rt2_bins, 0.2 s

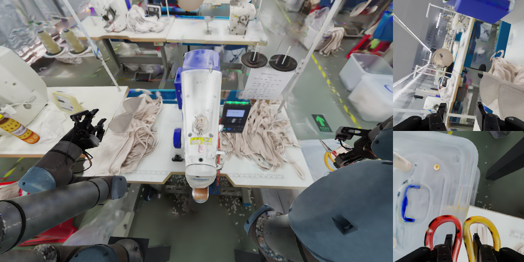R 353 -543 169, 0 0 -100, -23 97 0, 31. L 483 438 288, 98 -3 -19, -19 -20 -96, 44. Camera 77 -1 754, 59 5 -81, 4 -100 -3

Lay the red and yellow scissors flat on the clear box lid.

0 127 111 96 128 127 123 255 128 128 128 128 128 128 128
